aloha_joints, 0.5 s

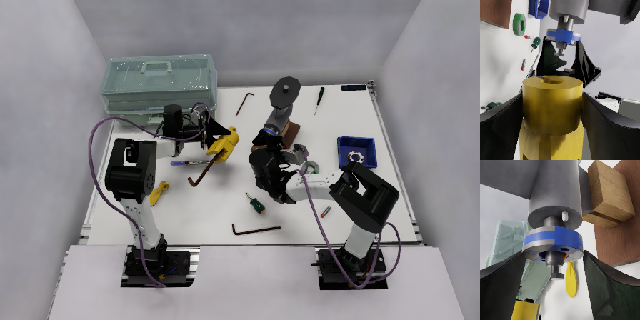R joints 52 101 47 34 66 80, 373 -53 154, 96 -26 -13, -24 -42 -87, 64. L joints -8 112 59 26 71 -72, 374 82 155, 17 -97 -15, 16 -13 98, 63. Camera -167 25 946, 50 2 -87, -1 -100 -2
[-0.136, 1.960, 1.036, 0.462, 1.233, -1.263, 0.77, 0.908, 1.764, 0.824, 0.594, 1.156, 1.404, 0.78]

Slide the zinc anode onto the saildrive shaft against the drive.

[-0.136, 1.961, 1.036, 0.462, 1.233, -1.263, 0.26, 0.893, 1.774, 0.823, 0.622, 1.147, 1.378, 0.27]
